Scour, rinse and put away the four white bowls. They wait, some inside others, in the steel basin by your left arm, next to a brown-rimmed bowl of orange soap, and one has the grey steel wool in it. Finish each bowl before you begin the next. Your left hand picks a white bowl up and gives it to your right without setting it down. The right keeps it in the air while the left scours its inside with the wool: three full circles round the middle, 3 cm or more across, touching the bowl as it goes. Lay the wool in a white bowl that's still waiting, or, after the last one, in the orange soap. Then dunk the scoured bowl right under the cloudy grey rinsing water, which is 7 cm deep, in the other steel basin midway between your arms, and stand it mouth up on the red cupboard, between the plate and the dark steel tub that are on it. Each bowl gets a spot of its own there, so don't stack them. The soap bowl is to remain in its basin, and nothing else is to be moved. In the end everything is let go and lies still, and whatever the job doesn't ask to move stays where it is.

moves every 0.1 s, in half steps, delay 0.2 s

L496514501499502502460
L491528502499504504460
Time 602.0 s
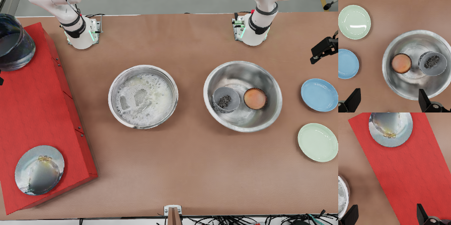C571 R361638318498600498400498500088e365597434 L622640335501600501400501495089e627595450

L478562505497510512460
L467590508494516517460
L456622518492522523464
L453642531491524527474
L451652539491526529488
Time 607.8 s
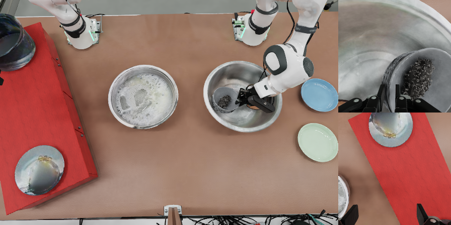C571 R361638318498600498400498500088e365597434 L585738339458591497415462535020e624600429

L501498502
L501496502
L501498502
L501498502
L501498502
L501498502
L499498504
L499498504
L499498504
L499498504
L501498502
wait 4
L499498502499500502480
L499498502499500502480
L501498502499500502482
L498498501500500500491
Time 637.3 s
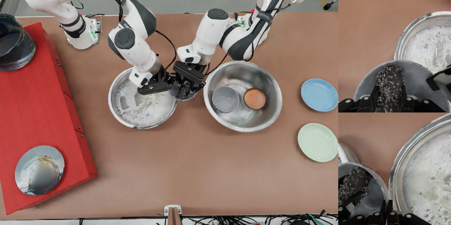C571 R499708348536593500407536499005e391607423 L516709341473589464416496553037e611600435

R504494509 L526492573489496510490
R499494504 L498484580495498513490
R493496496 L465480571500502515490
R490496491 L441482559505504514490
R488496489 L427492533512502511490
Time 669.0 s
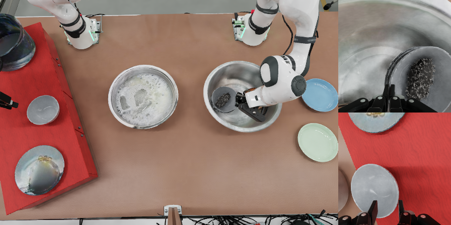C571 R340693321536593501407536497036e360600428 L584740338472594518417467545005e610605423

R650474537 L503392505
R660472544 L491360510501496498495
R662472546 L479340517500494500495
R657474547 L448350524498492501495
R653478546501506502500 L420372529498490501495
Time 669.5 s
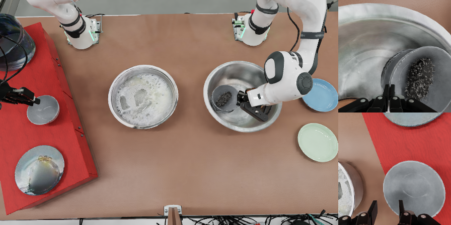C571 R366690324537593501407537495037e362597437 L582728336472594518417467545005e613603426

R652480544501506502500 L386414534498490499495
R650480541501506502500 L362448537501490498495
R649482539501506502500 L349476533501490496495
R650482537501506502500 L342490527499488498495
R650486535502508501500 L345498516496486499495
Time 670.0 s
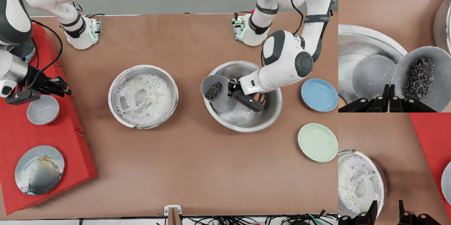C571 R399686332537593501407537495037e364595447 L563708339469594516415465540005e617599435

R652490533502508501500 L349502508498486501495
R654494534502508499500 L373504502498488501495
R657496533502508499500 L398502496498488501495
R659500531502508499500 L434500491498490501495
R663504526505508497500 L459498491498492501495
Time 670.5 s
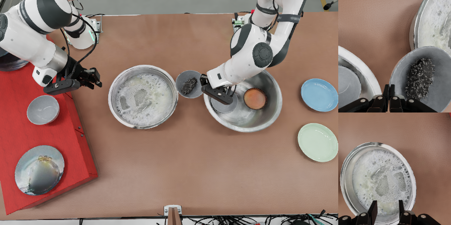C571 R429684339535594500406535495037e367595449 L536708345469594515413465536005e610601434

R666508520505506497500 L478496490497494503495
R670508515507506498500 L486494492497494503495
R674506508507506498500 L489492495497494503495
R675506504507506498500 L489494495497494503495
R662512499506506500500 L489494495498494501495
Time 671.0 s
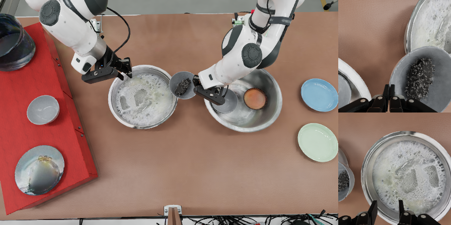C571 R459684348535594499407535494037e373595448 L531708344469594514413466535005e606602433

R648518495506506502500 L488494497498494501495
R617530489506506502500 L490494499
R593538483504506501500 L492496500
R562544477504508501500 L495496503
R541546476504508501500
